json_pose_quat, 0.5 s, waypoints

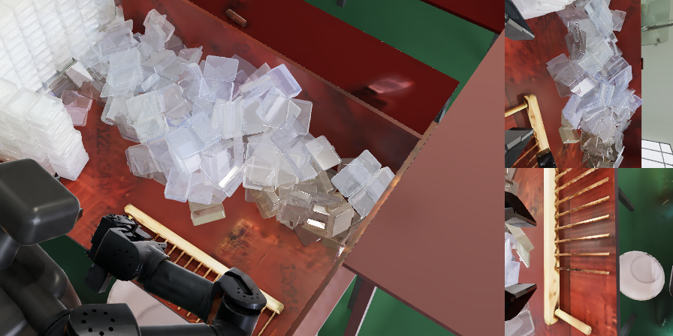R 304 36 95, 53 8 -85, -14 99 1, 76. L 248 233 152, 94 -14 -31, -15 -99 -1, 107. Camera -42 -631 1457, 41 38 -83, 69 -73 0
{"right": {"position": [0.304, 0.036, 0.095], "rotation": [0.277, -0.067, 0.958, 0.022], "gripper": 0.076}, "left": {"position": [0.248, 0.233, 0.152], "rotation": [0.038, 0.808, -0.065, 0.585], "gripper": 0.107}}

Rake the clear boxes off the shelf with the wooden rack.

{"done": true}
